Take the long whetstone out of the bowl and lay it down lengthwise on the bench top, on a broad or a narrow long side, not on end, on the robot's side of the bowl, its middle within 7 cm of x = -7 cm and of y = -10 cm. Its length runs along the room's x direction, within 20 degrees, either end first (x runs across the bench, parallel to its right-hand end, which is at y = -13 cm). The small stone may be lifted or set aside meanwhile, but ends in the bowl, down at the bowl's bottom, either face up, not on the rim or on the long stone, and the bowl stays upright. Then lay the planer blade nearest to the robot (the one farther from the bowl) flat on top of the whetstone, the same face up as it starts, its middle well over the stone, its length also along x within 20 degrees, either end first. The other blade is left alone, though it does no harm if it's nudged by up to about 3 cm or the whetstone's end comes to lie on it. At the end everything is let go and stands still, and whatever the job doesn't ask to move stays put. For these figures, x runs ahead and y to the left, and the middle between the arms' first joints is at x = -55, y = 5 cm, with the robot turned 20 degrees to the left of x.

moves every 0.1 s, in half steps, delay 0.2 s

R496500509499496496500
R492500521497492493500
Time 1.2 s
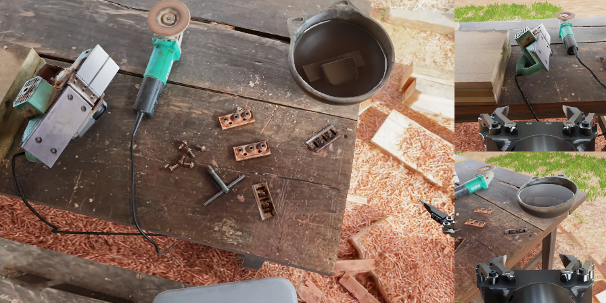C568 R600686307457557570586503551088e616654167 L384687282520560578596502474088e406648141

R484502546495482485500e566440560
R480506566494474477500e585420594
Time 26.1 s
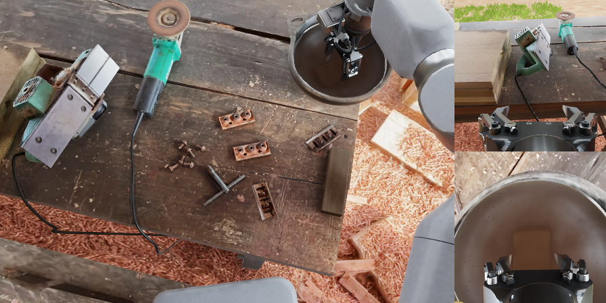C568 R568719393499600501461499592071e581617308 L384687282520560578596502474088e406648141

hold
hold
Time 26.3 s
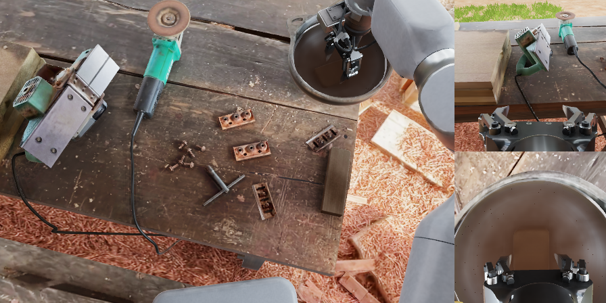C568 R568719393499600501461499592071e581617308 L384687282520560578596502474088e406648141

R500486500
R500472500
R498436498504500501500
R495408493508500501500
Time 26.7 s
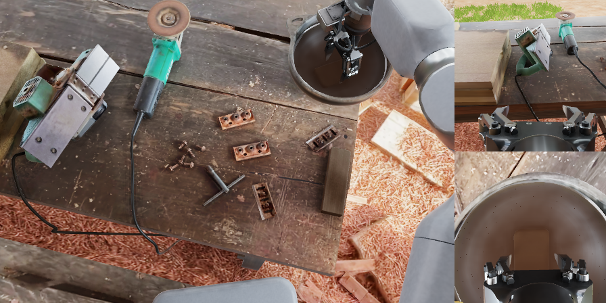C568 R568715393500600501461499592071e582614307 L384687282520560578596502474088e406648141

R486384477514500500500
R475382459516498499500
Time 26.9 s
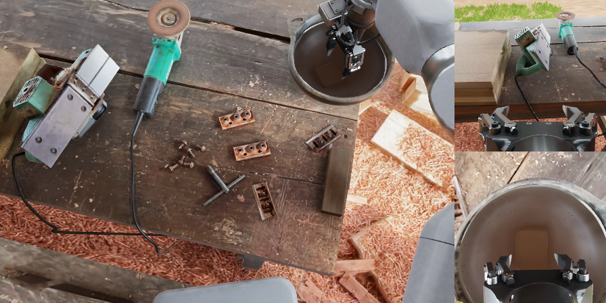C568 R568708393499600504461496592071e585609304 L384687282520560578596502474088e406648141

R457418432509472497500
R448458414501448496500e530432446
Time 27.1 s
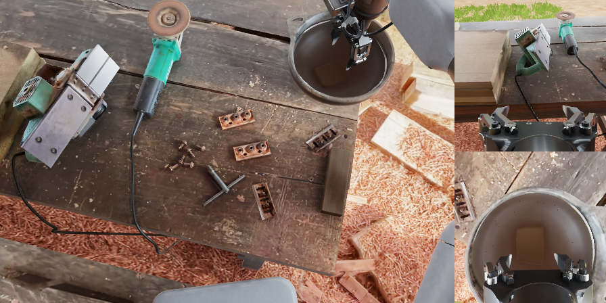C568 R567695390500599510462491592071e590599298 L384687282520560578596502474088e406648141

R441490396497440495500e529448450
R440496390499440496500
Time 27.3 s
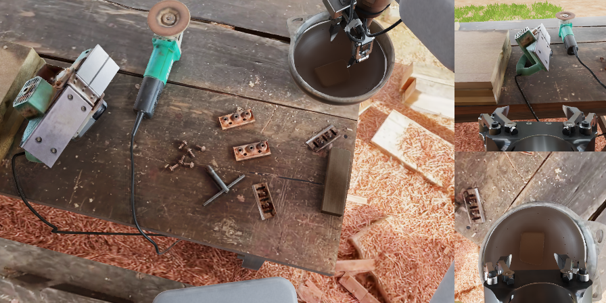C568 R561690382500599511446490583071e593592292 L384687282520560578596502474088e406648141

R433508385499438496500
R433514385497440495500
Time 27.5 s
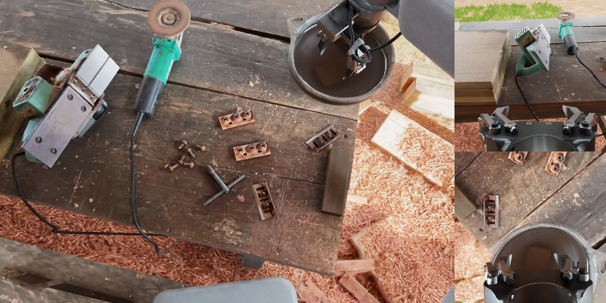C568 R556689372499599511429492570071e596588288 L384687282520560578596502474088e406648141

R430526380494440497496
R430536380492442497500
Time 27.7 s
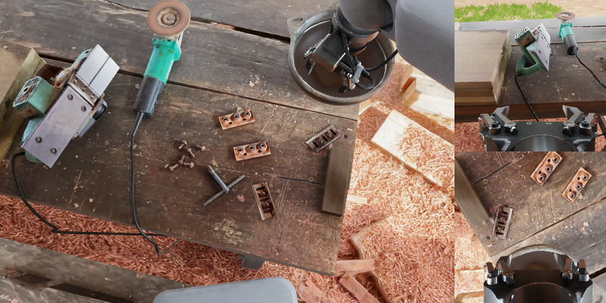C568 R549690361499599511415494553071e599585284 L384687282520560578596502474088e406648141

R432548380492444497492
R433554383492444499493e506518511
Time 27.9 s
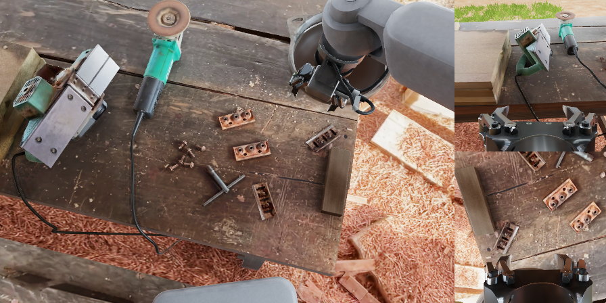C568 R543694349499600509406496534069e600584282 L384687282520560578596502474088e406648141

R433558383490444498491e500524520
R434562381491444496493
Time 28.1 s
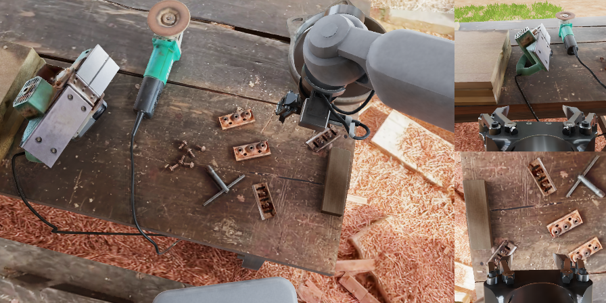C568 R536698338498600507401497515064e601585283 L384687282520560578596502474088e406648141

R440556392491450496492
R448550402490456498495
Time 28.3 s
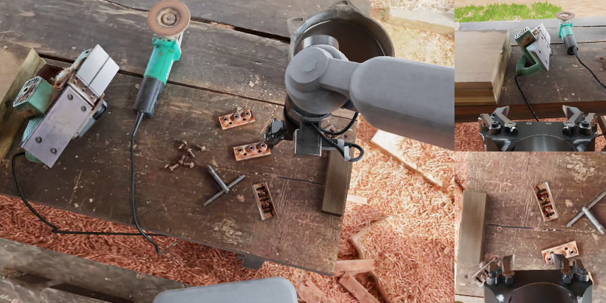C568 R528706325499600503400499491058e598587286 L384687282520560578596502474088e406648141

R465534433494470499495
R478522453496480499500
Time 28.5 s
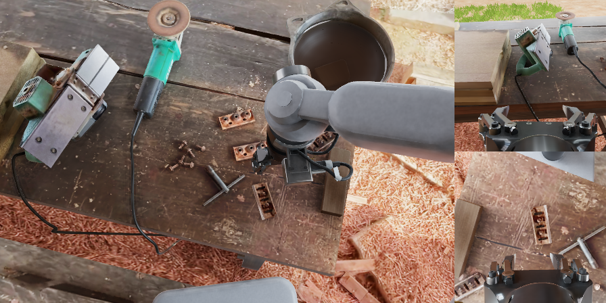C568 R523710317499600500403499478055e596588288 L384687282520560578596502474088e406648141

R489510480498490500500e498514510
R495504491e503512507
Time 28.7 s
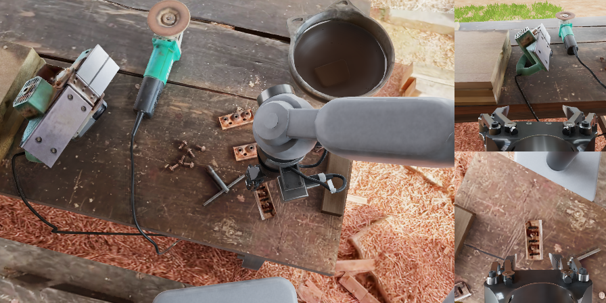C568 R522712314500600500404500473053e595589290 L384687282520560578596502474088e406648141

hold
hold
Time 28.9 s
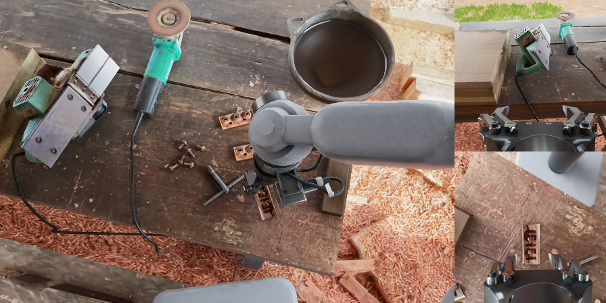C568 R521712313500600499404500471053e595589290 L384687282520560578596502474088e406648141

hold
hold
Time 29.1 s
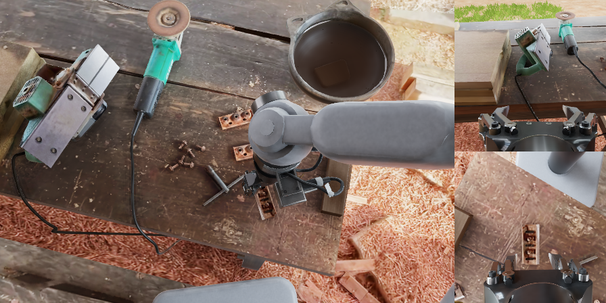C568 R521712313500600499404499471053e595590290 L384687282520560578596502474088e406648141

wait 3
R501514496
R503526494
R503540492
R506548491
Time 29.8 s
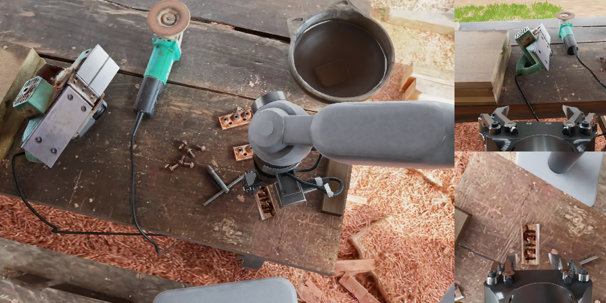C568 R521714313500600499404499471053e595591291 L384687282520560578596502474088e406648141

R504540491
R503528492
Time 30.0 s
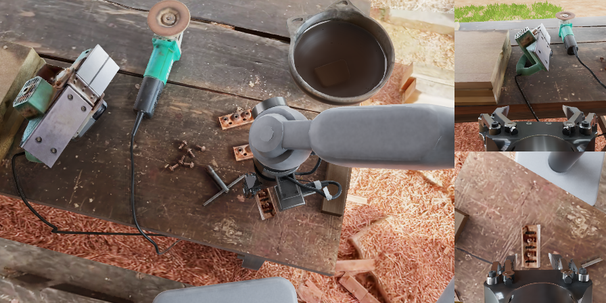C568 R522720312499600499404499471053e594594293 L384687282520560578596502474088e406648141

R501520496
R501520496
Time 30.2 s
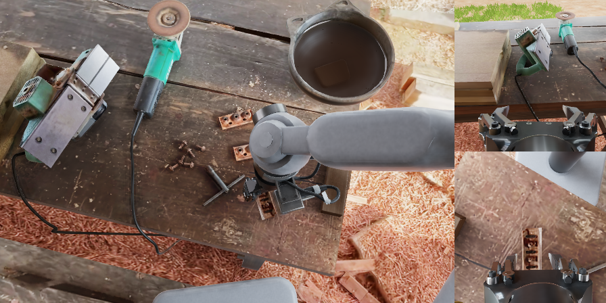C568 R522722312500600499404499471053e594595294 L384687282520560578596502474088e406648141

R500512498
R502506500
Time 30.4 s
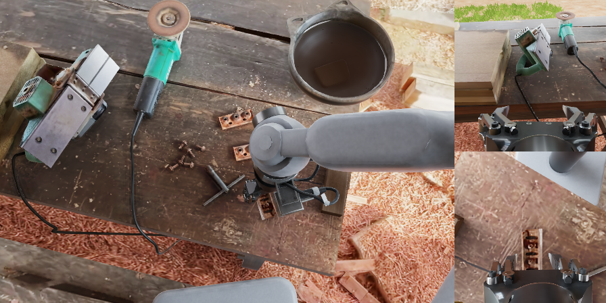C568 R522724311500600499404499471053e594596295 L384687282520560578596502474088e406648141

hold
hold
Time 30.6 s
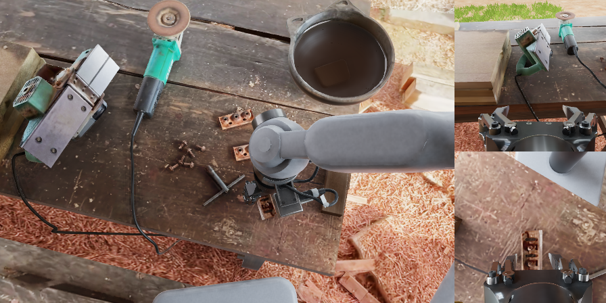C568 R522724311500600499404499471053e593596295 L384687282520560578596502474088e406648141

hold
R500502500500502500468
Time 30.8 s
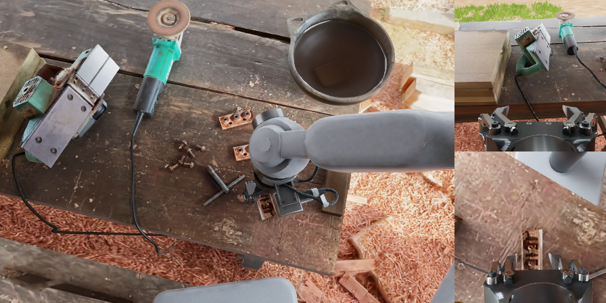C568 R522724311500600499404499471053e593596295 L384687282520560578596502474088e406648141

R500502500500502500468
R500498498500500500477
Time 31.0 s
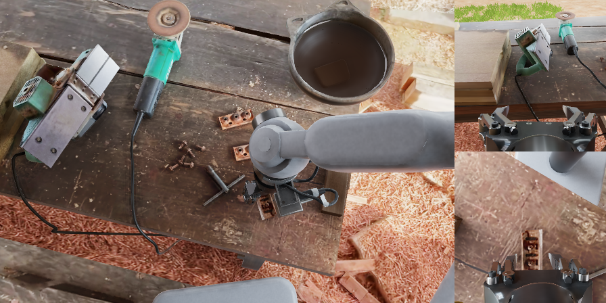C568 R522724312500600499404499471045e593596295 L384687282520560578596502474088e406648141

R502498498500500500487
R502498498500500500487
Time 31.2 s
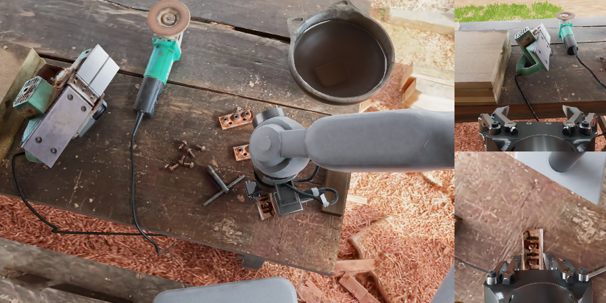C568 R522724312500600499404499472035e594596295 L384687282520560578596502474088e406648141

R500498498500500500487
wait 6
R500486500
R500472500
R508440503
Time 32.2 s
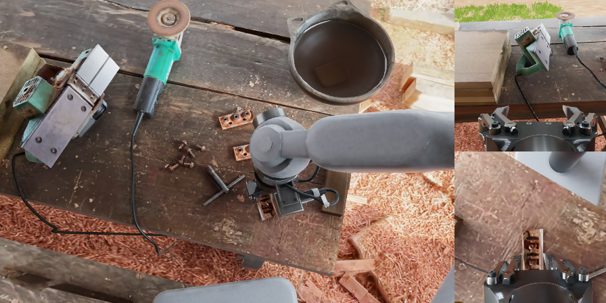C568 R522723311500600499404500472035e594595294 L384687282520560578596502474088e406648141

R517416507
R561436523502522500490
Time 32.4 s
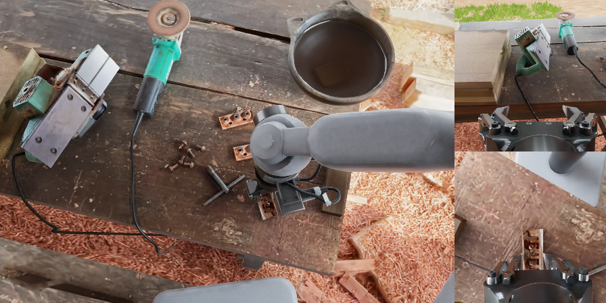C568 R523718311500600498404500472035e596592291 L384687282520560578596502474088e406648141

R602468530502544500490
R629492531500550500490e604534427
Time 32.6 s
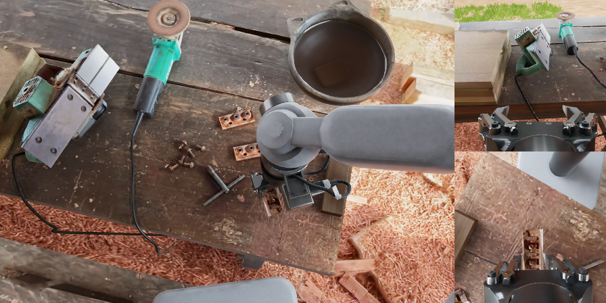C568 R531709314500600499402500482035e604590284 L384687282520560578596502474088e406648141

R626496532500546500490e598546426
R618504531500546502490
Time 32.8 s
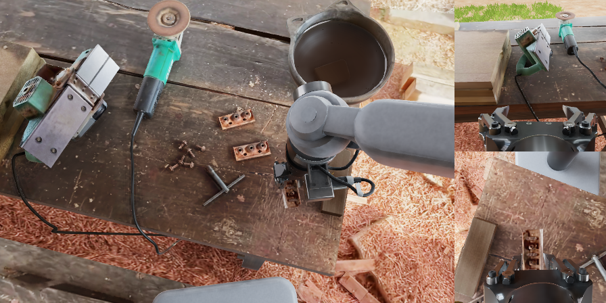C568 R545709316500600499400500499035e614594276 L384687282520560578596502474088e406648141

R612506532502546502490
R571528521500526500490
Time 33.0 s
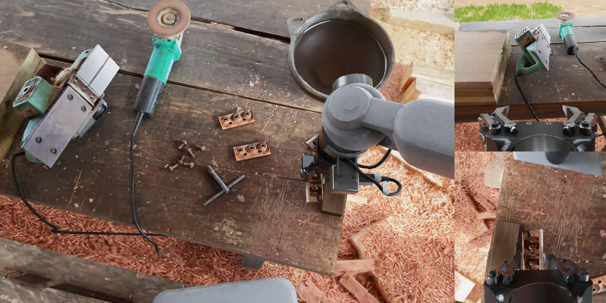C568 R557709319499600499401499515035e622598269 L384687282520560578596502474088e406648141

R528546511500508500490
R508542501
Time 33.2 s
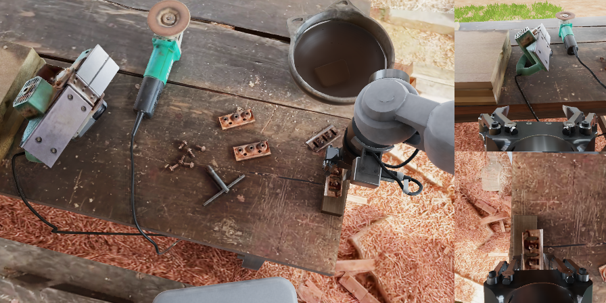C568 R563712321499600500403499522035e625601267 L384687282520560578596502474088e406648141

R504532499
R502516502
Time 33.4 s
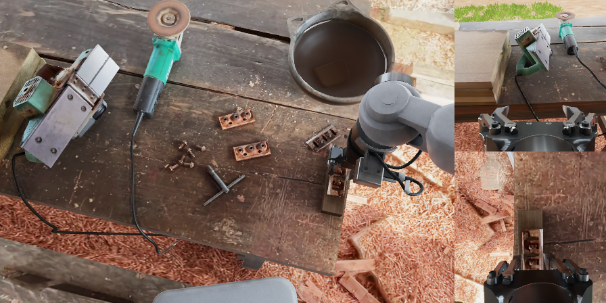C568 R563716321499600499403499523035e625602268 L384687282520560578596502474088e406648141

R502508500
R504502503
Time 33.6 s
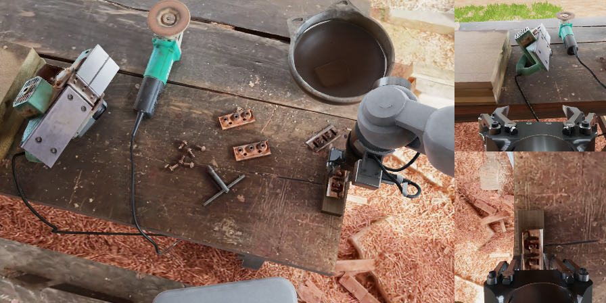C568 R563717321499600499403499523035e625603268 L384687282520560578596502474088e406648141

hold
hold
